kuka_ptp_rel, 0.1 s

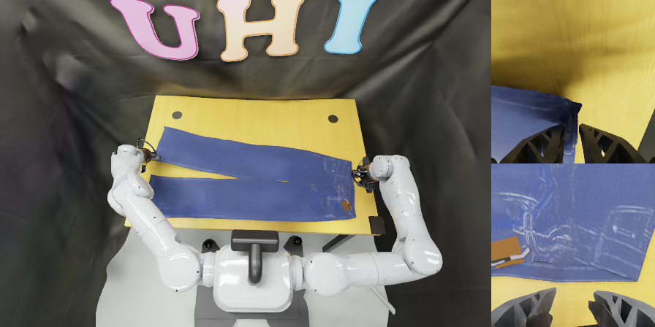R joints 9 -6 -10 -89 5 0 73, 425 -469 173, 25 7 -97, 97 3 25, 30. L joints 166 48 -96 -46 48 -12 31, 579 504 61, 56 -9 -83, 13 99 -2, 9. Camera -94 22 1266, 47 1 -88, 3 -100 1

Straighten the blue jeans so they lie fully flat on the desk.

R: GRIP(31.4)
L: PTP_REL {A1 1.00, A2 -0.02, A3 -0.29, A4 0.50, A5 -0.12, A6 1.09, A7 -0.04}
L: GRIP(0.0)
